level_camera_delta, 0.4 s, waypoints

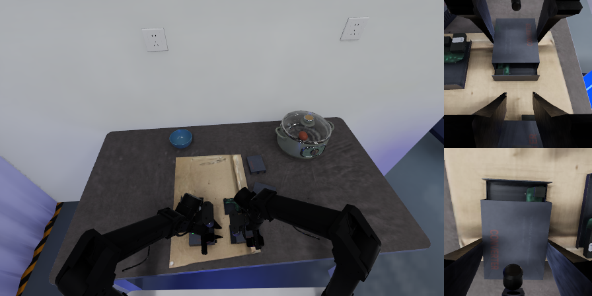R 95 812 301, -11 99 1, -9 -2 100, 74. L -19 790 287, 69 72 5, 7 0 -100, 31. Camera 837, -1 74 67, 100 1 0

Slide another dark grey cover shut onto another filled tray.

R500502502500500500511 L500500500500500500499
